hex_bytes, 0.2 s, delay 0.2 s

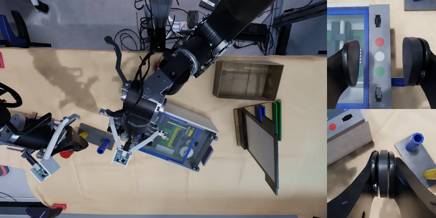R -214 362 -221, 44 64 -63, -81 -1 -58, 0. L -91 396 -209, -30 64 -71, -92 -2 38, 43. Camera 553, -2 95 -32, 100 2 0

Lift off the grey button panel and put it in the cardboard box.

800800800800800800FFF7C08018357FC7F67FE812
